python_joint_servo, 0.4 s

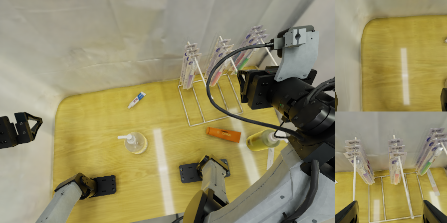R joints -46 63 102 -86 -35 -32, 205 -304 412, 80 0 -59, 0 -100 1, 62. L joints 23 62 92 -91 9 19, 191 279 327, 50 3 -86, 3 -100 -2, 98. Camera 39 -88 723, 32 -4 -95, -14 -99 -1
right.servo_j([-0.810, 1.094, 1.780, -1.502, -0.619, -0.563])
right.gripper.move(0.062)
left.servo_j([0.393, 1.087, 1.604, -1.587, 0.164, 0.330])
left.gripper.move(0.098)

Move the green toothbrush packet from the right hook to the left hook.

right.servo_j([-0.905, 1.460, 1.935, -1.538, -0.619, -0.806])
right.gripper.move(0.061)
